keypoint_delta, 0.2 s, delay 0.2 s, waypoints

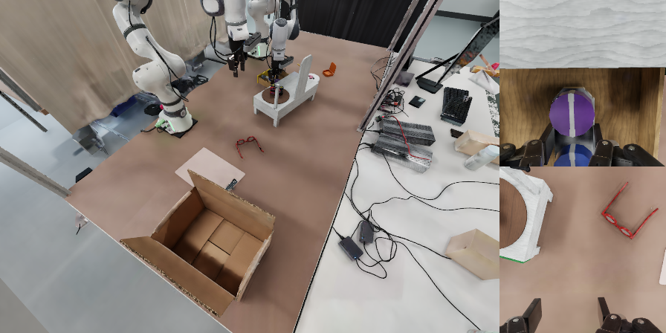R -61 522 946, 0 100 0, -49 0 -87, 63. L 162 781 1302, -3 100 0, -71 -2 -70, 42. Camera 864, -1 81 58, 100 2 0

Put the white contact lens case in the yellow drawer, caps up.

R500500501498500495502500503 L499507493535501527477499470
